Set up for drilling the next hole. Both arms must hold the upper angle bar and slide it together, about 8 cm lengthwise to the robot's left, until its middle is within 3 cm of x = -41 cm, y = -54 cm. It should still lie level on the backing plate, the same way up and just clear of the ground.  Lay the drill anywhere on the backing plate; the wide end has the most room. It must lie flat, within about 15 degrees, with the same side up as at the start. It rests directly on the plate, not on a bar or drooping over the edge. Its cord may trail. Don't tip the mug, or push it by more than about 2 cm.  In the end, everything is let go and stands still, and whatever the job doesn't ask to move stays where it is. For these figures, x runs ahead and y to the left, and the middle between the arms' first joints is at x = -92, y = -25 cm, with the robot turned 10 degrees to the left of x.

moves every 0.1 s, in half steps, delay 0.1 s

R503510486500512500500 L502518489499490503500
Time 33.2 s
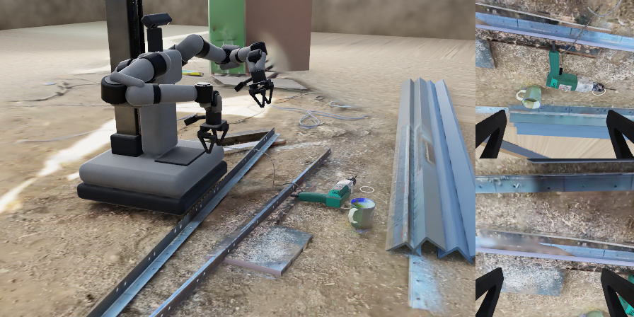C520 R478641666499600502536499593089e402577630 L529616734525596485534505594089e485581820

R510522471499522498500 L509534479497478503500
R514538452500538496493 L511564462496464506492e509534479
R515552437501550497493e485478501 L511582453495456508493e512542470
R517560424499558498489 L515588441493448509489
R522558420499562496494 L523588434490442508493
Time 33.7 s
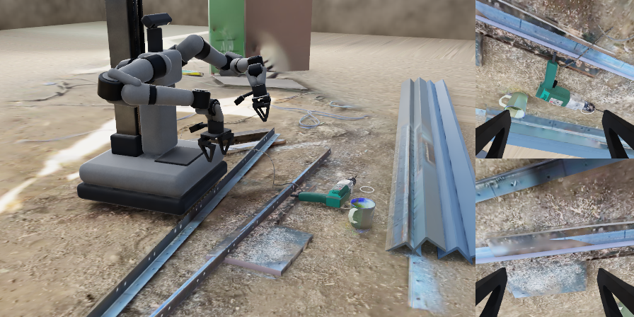C520 R481648657502600503562497579081e400575630 L530631726523597489507510599080e487589815

R526554420500562494490 L514602433492442512489e513572436
R520562420500562496494 L507608431490444514494e511560432
R518564423500562496491 L522594432490442508490
R522564426502562493494 L528584426488440507494
R523564430502560493490 L512598423487444511490e500556406
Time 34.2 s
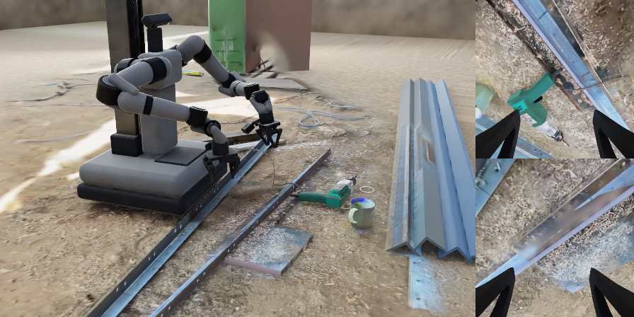C520 R487661637507600499594493534066e399580630 L535655710519598493454515587063e489606798

R523564430502562495494 L503610427490444514493e496548401
R525562429502562495491 L516590434493446509489
R527560428502562493494 L520574433489450506493
R523558434502558495490 L512560445491462505495
R521556441502552495494 L503554461494470507500e489514436
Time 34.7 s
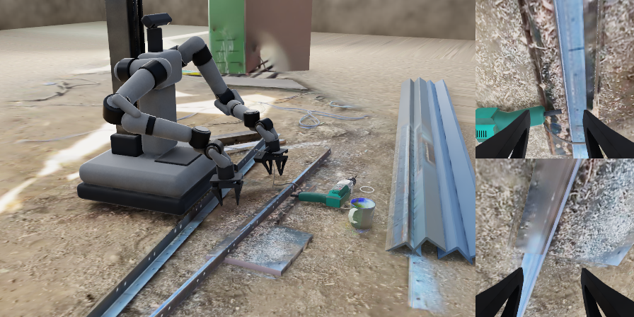C520 R493675618512599495597488480051e402595633 L537679694512599494418514556047e487618775

R518542455503542497495 L504524477496484501500e498498467
R515532467501532497500 L505506492
R514510480499516496500 L510494498
R509500490 L509496501
R502498495 L507496502
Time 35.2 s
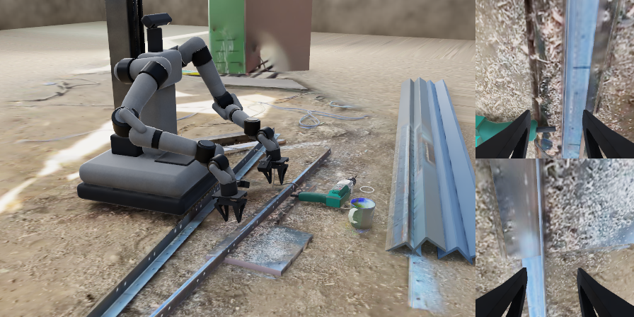C520 R496684609512599494587487453045e407606636 L538685691511599494413513547046e485620768

L507496502
L505498502
L503500501
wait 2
R498532501501500504494 L496530501501500502495
R494564502502498506494 L492562503502498506495
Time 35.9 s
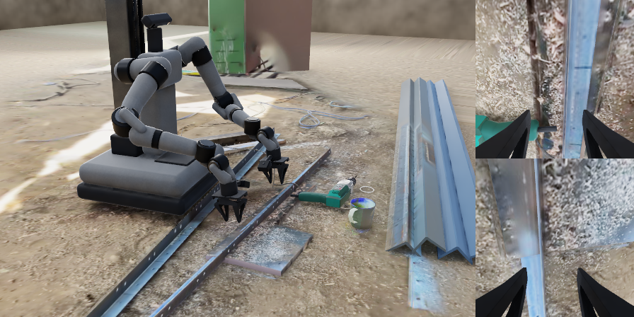C520 R496684608512599493587486453044e407607637 L539685690512599493413514547045e485620767

R493580511504496505492 L489578506503498508492
R498576518506496504495 L482580502503500508495
R500566513505498502495 L487568499502500506495
R500562513503498503500 L492558496
R510544509 L494546496
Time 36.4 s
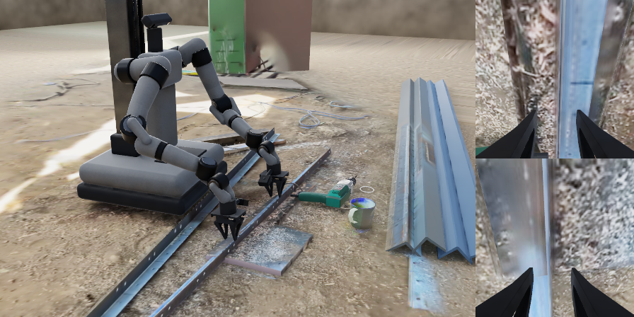C520 R494702608507600495587491452033e413614641 L538701691508600495412510546034e483622762

R512534508 L494540496
R509524507 L495530498
R507518508 L496524500
R507510506502496499466 L496514500501500502467
R506502504502496499466 L496508501501500502467
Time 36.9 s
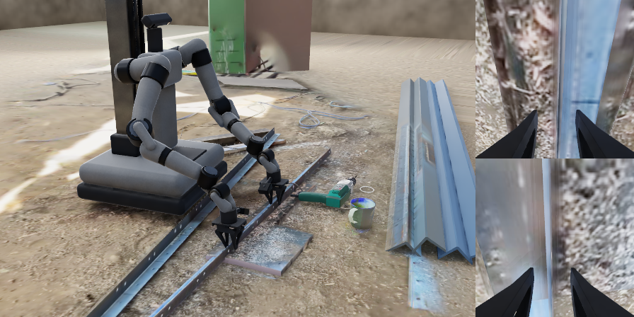C520 R494709608507600495588492452026e417618645 L538708691508600495411509545026e481623757

R505498502500498500481 L498504501500502500482
R505498502
R507498502 L498504501
R507496502 L498504501
R509492501 L502498499
R513488500 L503494497
R511486496 L504488494
R514482497 L505486496
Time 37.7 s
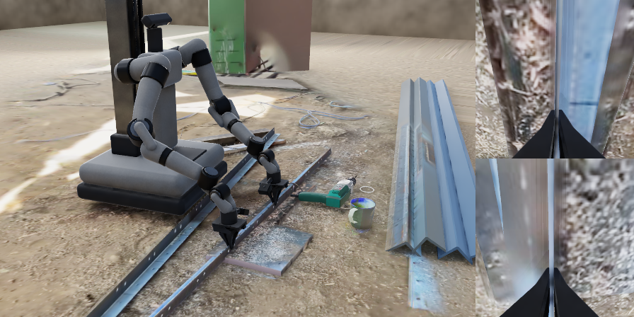C520 R494710609506600496588492453003e417618645 L537708691507600495411508546003e481623757

R518478496 L509482495
R519474493 L511478494
R521474492 L512476493
R523472492 L514472493
R524472489 L516472490
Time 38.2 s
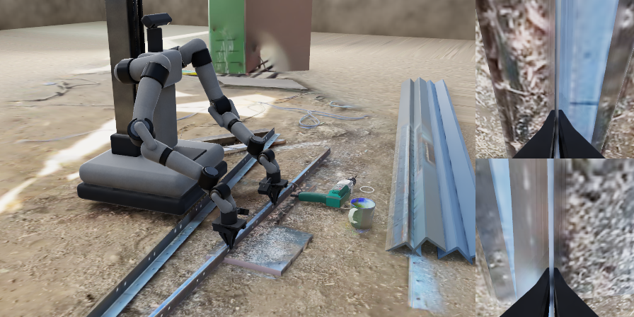C520 R494710609505600496588494453003e418617645 L537708691506600496412507546003e481623757

R524472489498498494497 L517474489
R524472489498500494497 L517474489
R524472489498500494497 L517474487
R524472489498498494497 L517474487
R524472491498498494497 L517474489
R524474489498500494497 L519476487
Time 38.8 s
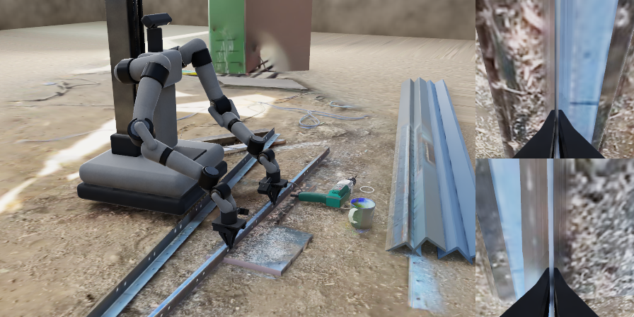C520 R494709609504600497588495453003e418617645 L537708692505600496412506546003e482623758

R520478491498500494497 L516480490
R514484493 L508488493
R509490495 L502496495
R508494497
R508494497
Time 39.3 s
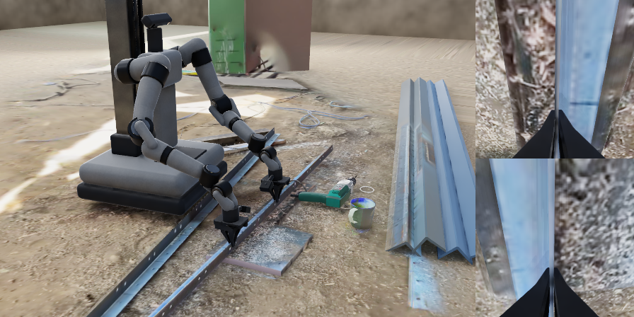C520 R495707608506600497588493453003e418617644 L539705690507600496412508546003e482622757

R508496499 L499500503
R510496503 L500500504
R512496510 L503502509
R514498516 L506504517
R517500524 L508504523
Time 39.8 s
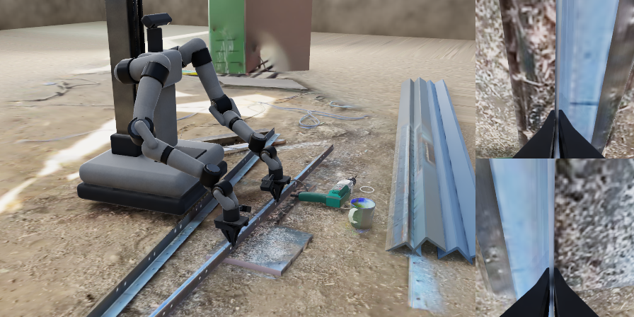C520 R496707609506600496588493453003e418617644 L540704691507600495412509546003e482622758

R518500525 L510504528
R519500527 L513506529
R517500528 L513504529
R516498526 L512504527
R516498526 L512504527
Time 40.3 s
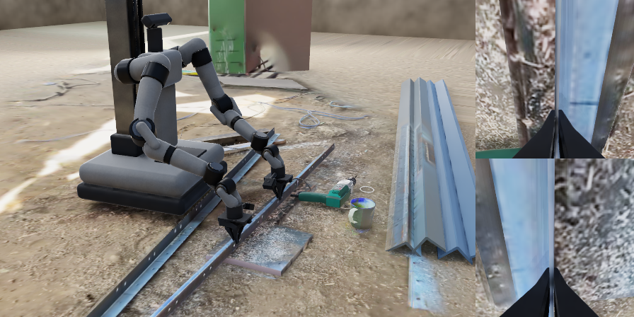C520 R499707613506600496588493453003e419618645 L543704695508600495412509546003e483622761

R516500526 L512504527
R517500528 L513506529
R517500528 L513504529
R519498527 L513502529
R519498527 L515502529
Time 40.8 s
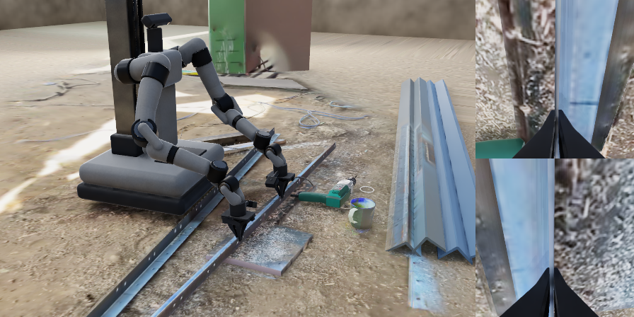C520 R502707618506600496588493453003e420619646 L545705700507600496412509546003e484622764

R519498527 L515502529
R517498528 L515502529
R517498528 L513502529
R513498519 L509502520
R513498517 L509502518
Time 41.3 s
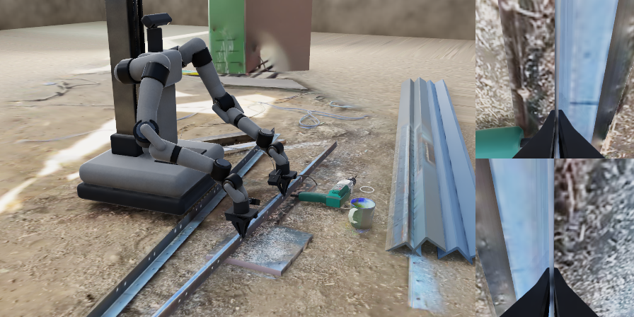C520 R505707623506600496588493453003e421620648 L548705705507600496412508546003e485622767

R513498517 L509502520
R511500519 L510504522
R511500517 L508504521
R507500512 L503504514
R506502511 L502506512
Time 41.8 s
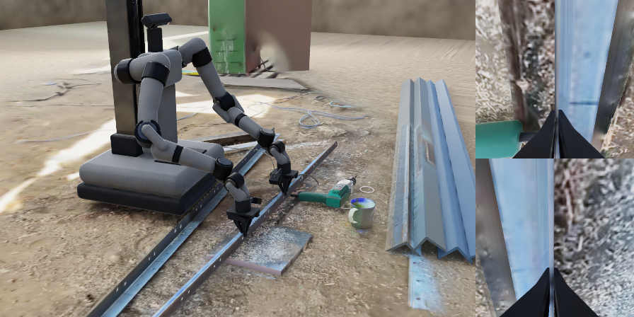C520 R506707625506600496588493453003e422620648 L549705707507600496412508546003e485622769

R502504510 L499510513
R500508511 L497514514
R499510513 L495518515
R496512512 L494518513
R496512512 L492520514
R494512513 L492520514
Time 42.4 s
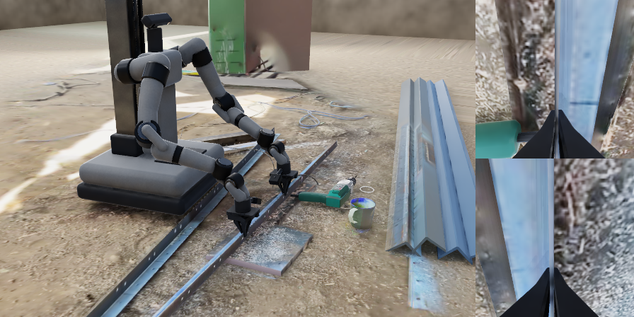C520 R506707626506600496588493454003e422620649 L549705708507600496412508546003e485622769

R494514513 L490520514
R492514514 L490520514
R492514514 L490522514
R492514514 L490520512
R492514514 L490520512
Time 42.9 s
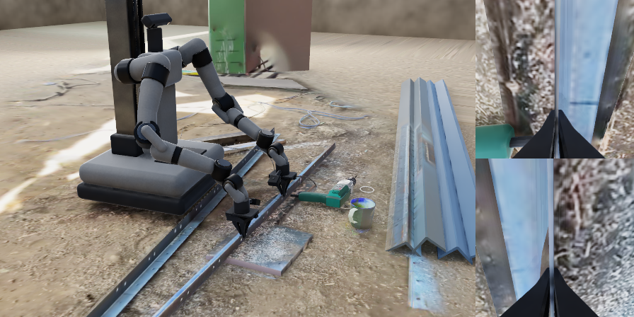C520 R505709626507600496588492454003e421621649 L548707709507600495412508546003e484623770

R492514514 L490520512
R492514514 L490520512
R490516514 L487522511
R488518515 L485524512
R488518515 L486524514
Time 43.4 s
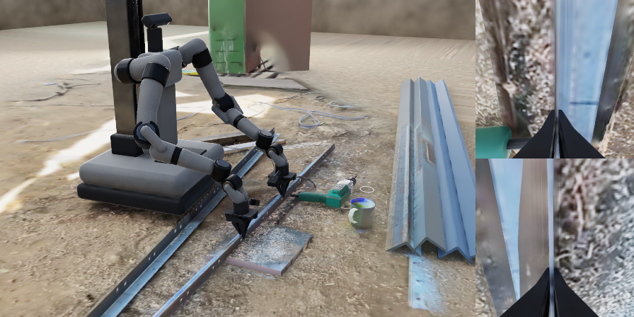C520 R505709626507600496588492454003e421621649 L547708709507600495412509546003e484623770

R488518515 L486524514
R488518515 L486524514
R488518515 L486524514
R490516514 L486524514
R490518514 L486524514
R490516514 L486522514
R490516514 L489516510
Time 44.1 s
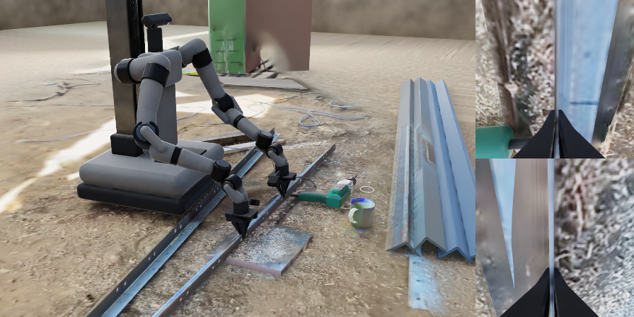C520 R505709626508600495588491454003e421621649 L548708709508600494412510546003e484623770

R490516514503500501528 L490516512503500503530
R490516512503500501528 L490516512503500503530
R485520512504500505522 L492510507503500501522
R470528507503500509505 L494510507
R474522505501500508500 L493508505
R482512504 L495506504
